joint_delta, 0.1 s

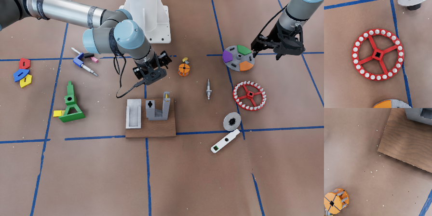R joints 27 -44 85 -74 125 58, 358 45 87, -21 31 -92, 28 -89 -37, 87. L joints -47 -83 -124 -96 -121 -41, 360 472 165, -2 3 -100, -20 -98 -2, 88. Camera 863 -5 804, -43 7 -90, 7 100 4

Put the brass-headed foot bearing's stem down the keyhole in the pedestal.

R429556461547488569501 L500500500500500500499
